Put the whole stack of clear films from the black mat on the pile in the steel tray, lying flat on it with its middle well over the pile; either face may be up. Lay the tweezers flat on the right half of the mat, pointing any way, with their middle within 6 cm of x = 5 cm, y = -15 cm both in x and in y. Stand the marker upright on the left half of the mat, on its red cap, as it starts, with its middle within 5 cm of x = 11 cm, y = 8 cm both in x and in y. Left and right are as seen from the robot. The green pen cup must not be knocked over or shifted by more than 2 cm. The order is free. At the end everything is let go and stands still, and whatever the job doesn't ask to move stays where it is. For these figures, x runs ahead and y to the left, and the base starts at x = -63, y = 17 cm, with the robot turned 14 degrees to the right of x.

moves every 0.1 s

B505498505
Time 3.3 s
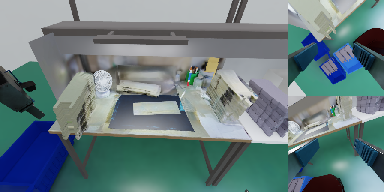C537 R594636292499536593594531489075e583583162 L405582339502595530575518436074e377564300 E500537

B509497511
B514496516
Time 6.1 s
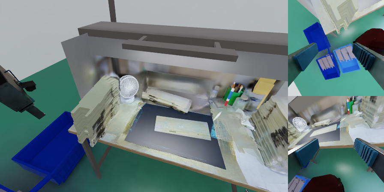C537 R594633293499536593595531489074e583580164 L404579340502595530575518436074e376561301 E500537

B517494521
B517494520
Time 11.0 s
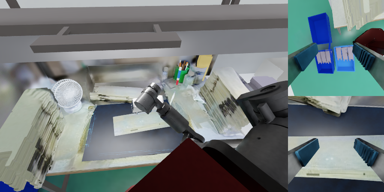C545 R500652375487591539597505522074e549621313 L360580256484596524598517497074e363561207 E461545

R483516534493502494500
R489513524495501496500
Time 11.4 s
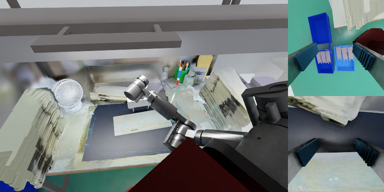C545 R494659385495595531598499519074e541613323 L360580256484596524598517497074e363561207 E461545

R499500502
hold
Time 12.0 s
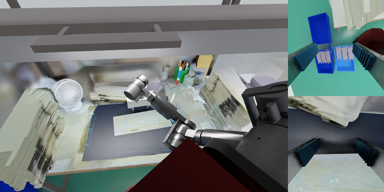C545 R494659386494595531598499519074e541613323 L360580256484596524598517497074e363561207 E461545

R500503500
R500503500
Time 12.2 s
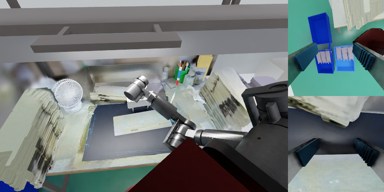C545 R494660386494595531598500519074e541613323 L360580256484596524598517497074e363561207 E461545

R500503500
R500503500
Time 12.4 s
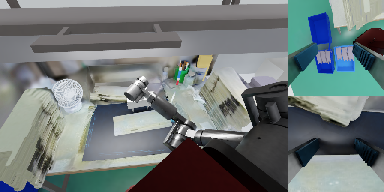C545 R494660386494595531598500519074e541613323 L360580256484596524598517497074e363561207 E461545

R500503500
R500500500
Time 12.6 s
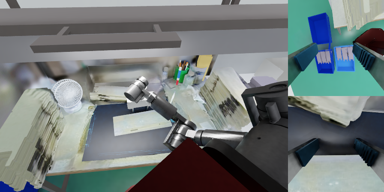C545 R494661386494595531598500520074e541613323 L360580256484596524598517497074e363561207 E461545

R500500500
R501500499
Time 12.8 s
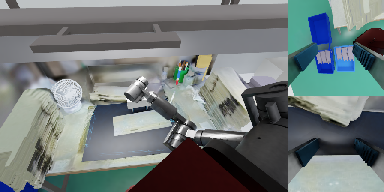C545 R493661386494595531598500520074e541614323 L360580256484596524598517497074e363561207 E461545

R500498499
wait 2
R501499498
R501498496
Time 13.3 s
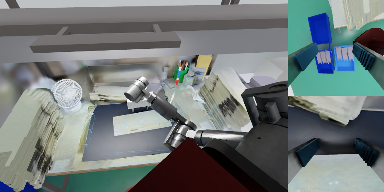C545 R494661385494595531598500519074e541614322 L360580256484596524598517497074e363561207 E461545

R502499489
R503499483
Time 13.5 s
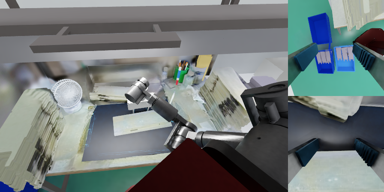C545 R495660383494595531598500519074e542615321 L360580256484596524598517497074e363561207 E461545

R505499474
R507499467500502499500
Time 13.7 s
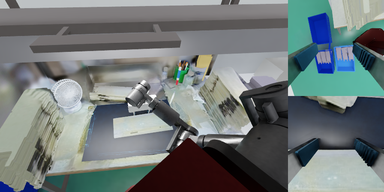C545 R496660377495595531598499518074e543617317 L360580256484596524598517497074e363561207 E461545

R507501463
R507501461500502500500e512510482
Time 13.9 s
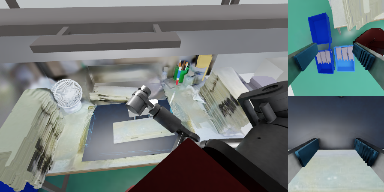C545 R497660369495595531599499517074e545619312 L360580256484596524598517497074e363561207 E461545

R508501460e514510482
R508501461499502500500
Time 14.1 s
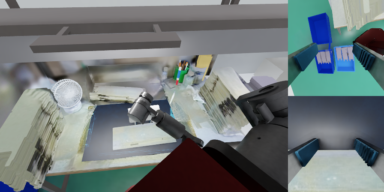C545 R499660361496595531599500515074e547622308 L360580256484596524598517497074e363561207 E461545

R507500461
R507500460500502500500
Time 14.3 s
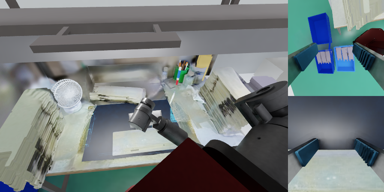C545 R501660353496595531599500513074e549623302 L360580256484596524598517497074e363561207 E461545

R508501460500503499500
R507500460e512504485
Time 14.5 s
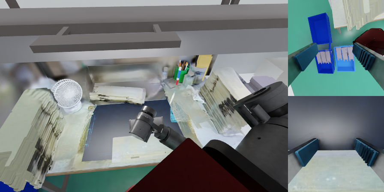C545 R502660344497595531599499511074e550624297 L360580256484596524598517497074e363561207 E461545

R506500466500501500500e513503492
R507501472500501500500
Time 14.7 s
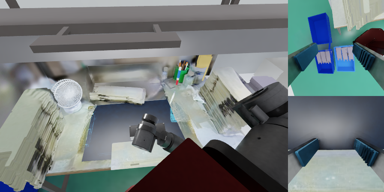C545 R503660338497595532599499510074e553625295 L360580256484596524598517497074e363561207 E461545

R505500480
R503500487
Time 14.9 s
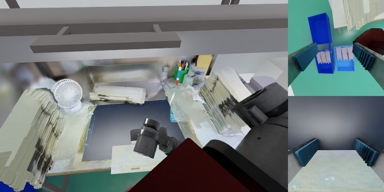C545 R504660334497595531599499510074e554625293 L360580256484596524598517497074e363561207 E461545

R501500494e503500504
Re502499507
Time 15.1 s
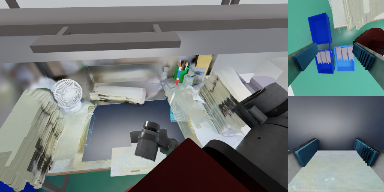C545 R504661332497595531599500510074e555626293 L360580256484596524598517497074e363561207 E461545

hold
hold
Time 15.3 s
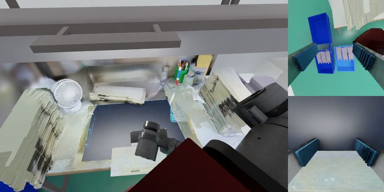C545 R504661332497595531599499510074e555626293 L360580256484596524598517497074e363561207 E461545

hold
R499492503
R499485507
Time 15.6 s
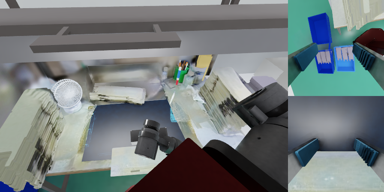C545 R505660333498595531599499510074e554625294 L360580256484596524598517497074e363561207 E461545

R499484504500501504461
R500486499500502507461
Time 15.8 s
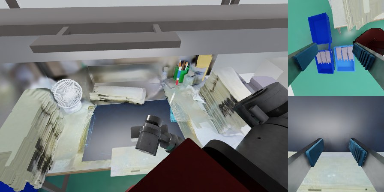C545 R504655334494595531599503510047e554625295 L360580256484596524598517497074e363561207 E461545

R501487494501504518483e529506494
R500486491501506527500e554508480
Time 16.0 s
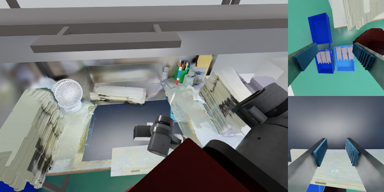C545 R504652333480592533598519506038e561626292 L360580256484596524598517497074e363561207 E461545

R502488488501507532500
R502489487501508536500
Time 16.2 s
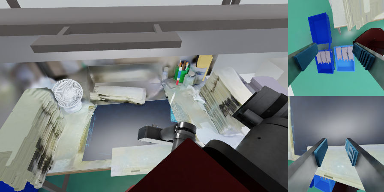C545 R503649330458584535590544502037e578626282 L360580256484596524598517497074e363561207 E461545

R506491485501507536500
R508491482501508535500
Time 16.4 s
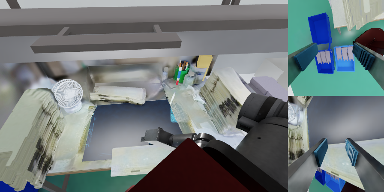C545 R503649328445575537580560499037e592621268 L360580256484596524598517497074e363562207 E461545

R512490470502508533500e574413416
R517490457502509533500e547403414
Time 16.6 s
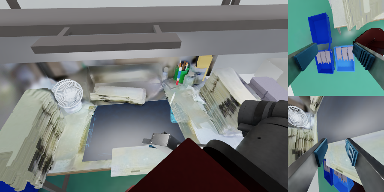C545 R504647325433562540567574497037e606609255 L360580256484596524598517497074e363562207 E461545

R523489443503510531500e519398417
R529489433504511529500e500404429
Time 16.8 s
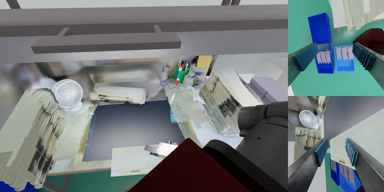C545 R506646314423546545549587496037e610591239 L360580256484596524598517497074e363562207 E461545

R535489433504514529500e490424448
R535488429504514528500e488450467
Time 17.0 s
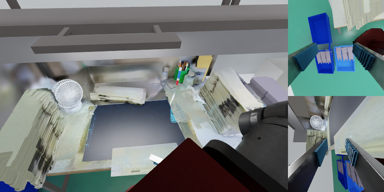C545 R511645303420532551534594495037e609580231 L360581256484596524598517497074e363562207 E461545

R530500438506517528500e479490482
R525514452507520526500e469528496
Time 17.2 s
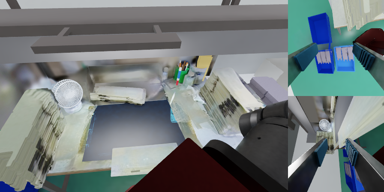C545 R514645293420520557521598495037e606577228 L360581256484596524598517497074e363562207 E461545

R516531476507521518500e462553508
R506541494505519512500
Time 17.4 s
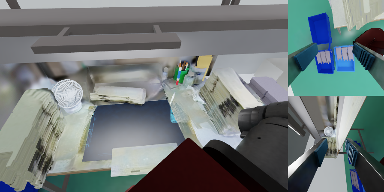C545 R519654286430504571504600498037e596591230 L360581256484596524598517497074e363562207 E461545

R500531503503511506500
R498519505501505502500
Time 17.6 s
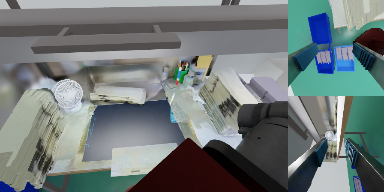C545 R519659287435501576500600500037e590598233 L360581256484596524598517497074e363562207 E461545

R500509503
Re502504504
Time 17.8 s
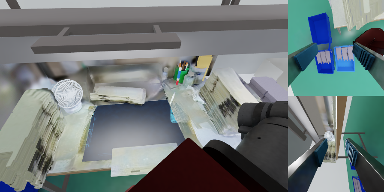C545 R519662287436501577501600499037e588601235 L360581256484596524598517497074e363562207 E461545

Re504502503
hold
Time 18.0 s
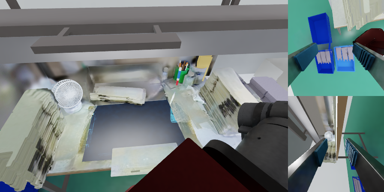C545 R519662287436501577501600499037e589601235 L360581256484596524598517497074e363562207 E461545

hold
hold
R497500507
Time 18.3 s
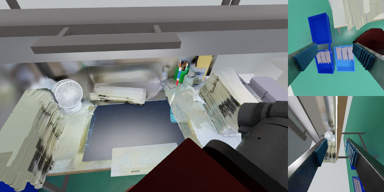C545 R518662288436501577501600499037e589601235 L360581256484596524598517497074e363562207 E461545

R494500515
R489500524
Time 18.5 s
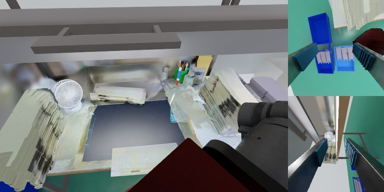C545 R517661290436501577500600500037e589601235 L360581256484596524598517497074e363562207 E461545

R486500532
R489499525e509509514
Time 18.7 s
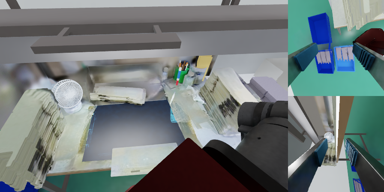C545 R514661298436500577501600500037e590603237 L360581256484596524598517497074e363562207 E461545

R493499516e510509514
R497501507500499500463
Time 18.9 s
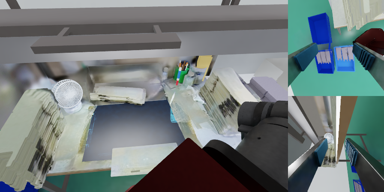C545 R513662301436501577501600500026e592604240 L360581256484596524598517497074e363562207 E461545

R500500502501499500463
R500499500500500500486
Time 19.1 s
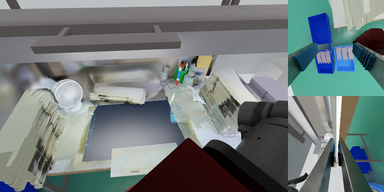C545 R513661301436500577500600500006e592605240 L360581256484596524598517497074e363562207 E461545

R500500500500500500494
R500500499500500500495
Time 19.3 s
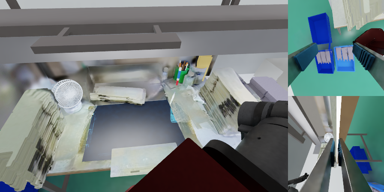C545 R513661301436500577500600500006e592605240 L360581256484596524598517497074e363562207 E461545

R500500500500500500495
R499492501
R499485501
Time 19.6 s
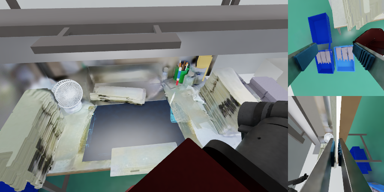C545 R513661302436501577501600500006e593604240 L360581256484596524598517497074e363562207 E461545

R498470507498502500495
R495457514496504500495
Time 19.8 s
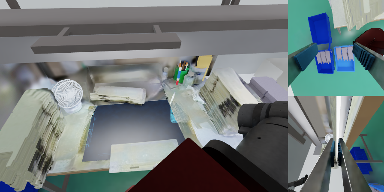C545 R512653304437502578501600498006e595599236 L360581256484596524598517497074e363562207 E461545

R489456526494505500495e509475484
R483460537493505500495e501483489
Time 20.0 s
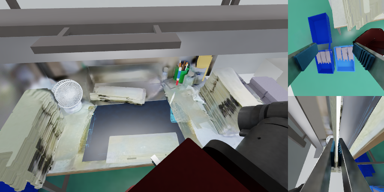C545 R509644311440506580502600494005e596594233 L360581256484596524598517497074e363562207 E461545

R475474548493502501495
R471486556494500501495
